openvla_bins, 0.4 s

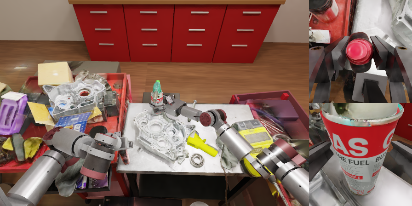R 10 -15 1020, -60 -24 77, 75 -51 42, 81. L -148 202 828, -5 29 96, 99 -12 9, 32. Camera 857, -1 -66 -75

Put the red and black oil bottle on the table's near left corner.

128 128 128 128 128 128 255 128 131 131 128 129 129 0
